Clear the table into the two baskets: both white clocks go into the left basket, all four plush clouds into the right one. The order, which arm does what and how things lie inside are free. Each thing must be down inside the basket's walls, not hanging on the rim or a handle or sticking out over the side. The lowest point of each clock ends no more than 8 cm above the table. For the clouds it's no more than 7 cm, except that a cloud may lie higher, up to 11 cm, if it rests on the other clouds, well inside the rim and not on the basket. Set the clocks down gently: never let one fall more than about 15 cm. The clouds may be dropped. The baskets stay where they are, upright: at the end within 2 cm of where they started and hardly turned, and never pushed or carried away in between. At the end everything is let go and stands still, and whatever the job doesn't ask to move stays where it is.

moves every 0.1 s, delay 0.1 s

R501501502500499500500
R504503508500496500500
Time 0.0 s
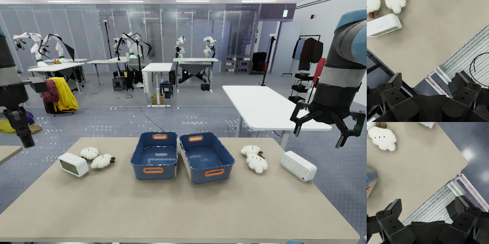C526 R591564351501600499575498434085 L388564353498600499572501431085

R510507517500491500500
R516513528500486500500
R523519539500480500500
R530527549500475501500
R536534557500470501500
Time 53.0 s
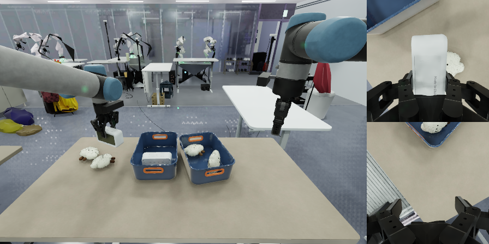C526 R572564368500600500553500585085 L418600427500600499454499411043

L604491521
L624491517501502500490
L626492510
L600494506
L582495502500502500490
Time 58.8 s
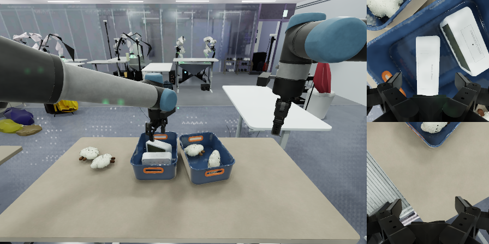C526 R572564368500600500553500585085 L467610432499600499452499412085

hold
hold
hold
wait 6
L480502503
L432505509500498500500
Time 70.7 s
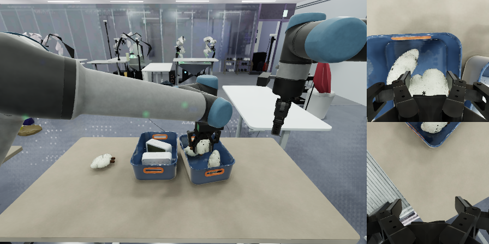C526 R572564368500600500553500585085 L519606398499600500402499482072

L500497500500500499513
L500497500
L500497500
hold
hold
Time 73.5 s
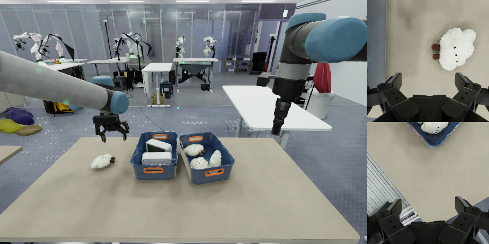C526 R572564368500600500553500585085 L410612426500600500401500485085

L467502495
L482501497
L492501499
L496500499
hold
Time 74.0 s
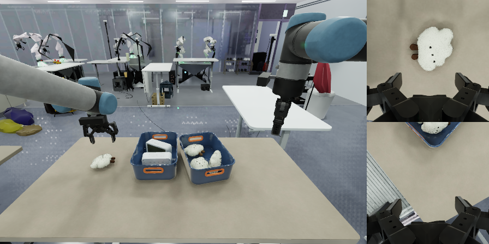C526 R572564368500600500553500585085 L402613424500600500401500486085

hold
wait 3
L501506501
L501512501
L501517501500501500500
L500522500
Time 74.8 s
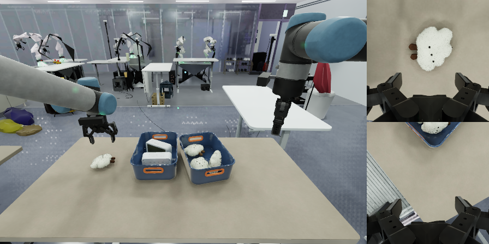C526 R572564368500600500553500585085 L402614425500600501401500486085

L500525500
L500526500
L500527500
L500527500
L500527500
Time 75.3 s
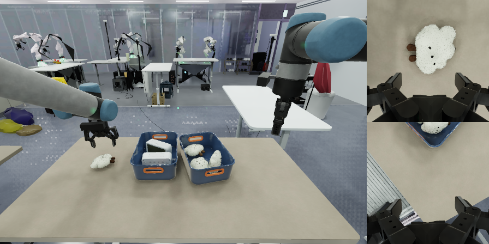C526 R572564368500600500553500585085 L402621425500600501401500486085

L500527499
L500527499
L500527499
L500527499
L500528499
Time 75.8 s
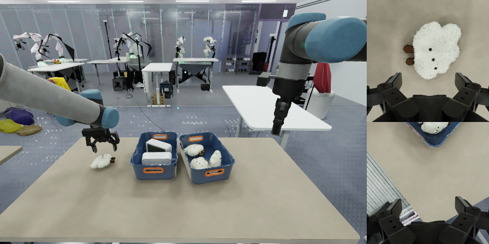C526 R572564368500600500553500585085 L402628425500600501401500486085

L500526499
L500524500
L500518500499501500460
L500512500499501500460
L500508499499501500460
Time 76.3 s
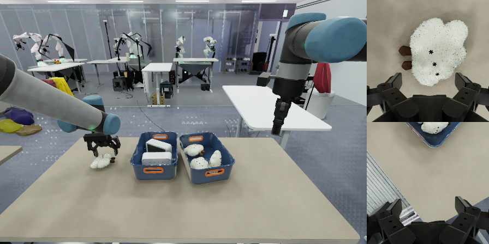C526 R572564368500600500553500585085 L402633425500600501401500487085

L500505499
L500503499499500500460
L500503499499500500470
L500493499499500500477
L500483500500500500477
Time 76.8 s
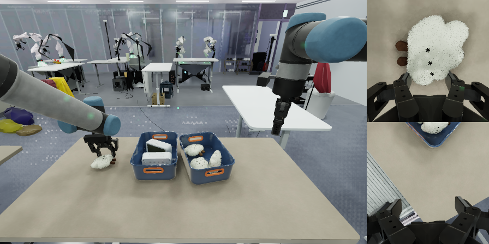C526 R572564368500600500553500585085 L402634425500600500401500487054

L504463500500500500477
L508444502
L521433503
L534428503
L544434503
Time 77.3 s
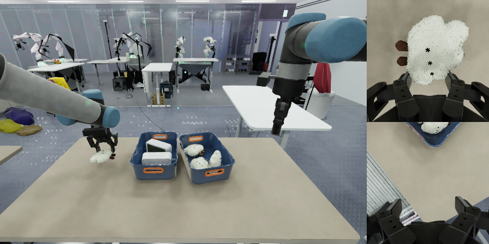C526 R572564368500600500553500585085 L404622424500600499401500487054

L550441503
L540457503
L528470502
L517481502
L509488502
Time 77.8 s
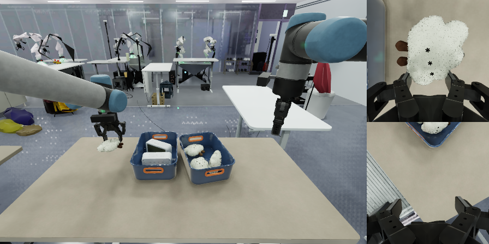C526 R572564368500600500553500585085 L415610425500600499401500487054

L505491502
L504493502
L503494502
L502496501
L501497501
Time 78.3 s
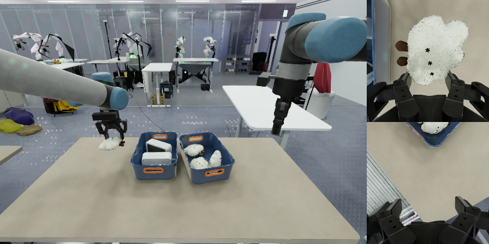C526 R572564368500600500553500585085 L417608425500600500401500487054

L500499500
hold
hold
L499502500
L499502500
L499502500
L499502500
L499502500
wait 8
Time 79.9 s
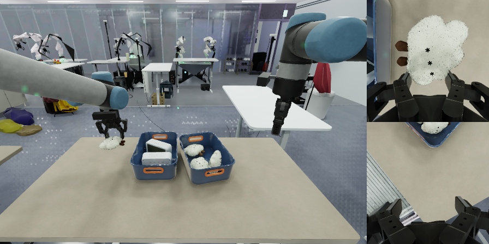C526 R572564368500600500553500585085 L417608425500600500401500487054

L511499504
L542496516502503500490
L589492531505506499490
L644488541508510497490
L628489535507509497490
L599491524505507498490
L628491519506509497490
